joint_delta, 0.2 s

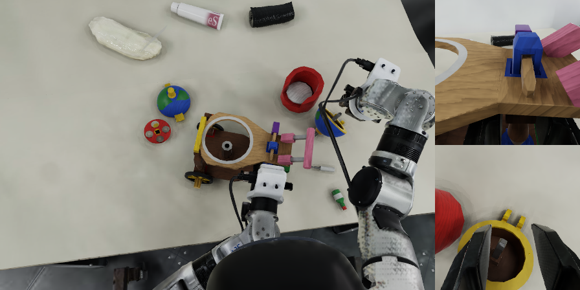R joints -72 -27 -38 44 48 80 -57, 389 -280 78, 40 -17 -90, -61 -79 -12, 34. L joints -32 3 -53 -3 -13 12 50, 308 -84 108, 96 -27 1, -27 -96 0, 22. Camera 94 49 686, 37 -5 -93, -13 -99 0

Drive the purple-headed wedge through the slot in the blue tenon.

R478529478512484449433501 L500500503502504497505478
